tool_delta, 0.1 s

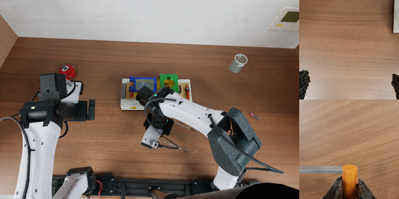R 49 765 231, -2 99 -16, -92 5 40, 14. L -235 632 276, 0 91 42, 100 0 -1, 89. Camera 836, 2 89 45, 100 -2 0

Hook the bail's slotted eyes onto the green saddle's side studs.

R481495468493500526486 L500500500500500500500
